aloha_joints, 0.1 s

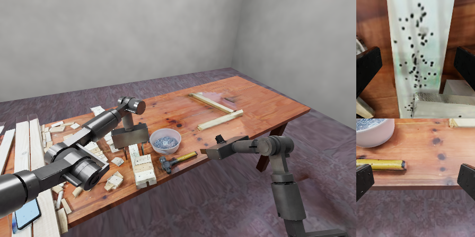R joints 134 -90 -96 -86 22 84 -16, 643 -157 111, 65 37 -67, 49 -87 -1, 94. L joints -150 -106 116 -30 -15 90 -48, 673 231 28, -1 0 -100, 36 -93 0, 79. Torso joints 220. Base. Camera 57 4 702, 81 0 -58, 0 -100 0
[-2.616, -1.856, 2.029, -0.521, -0.259, 1.577, -0.844, 0.84, 2.330, -1.565, -1.678, -1.502, 0.385, 1.459, -0.283, 1.00, 0.220, 0.000, 0.000, 0.000]

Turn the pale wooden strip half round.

[-2.616, -1.856, 2.029, -0.521, -0.259, 1.577, -0.844, 0.79, 2.330, -1.565, -1.678, -1.502, 0.385, 1.459, -0.283, 1.00, 0.220, 0.000, 0.000, 0.000]
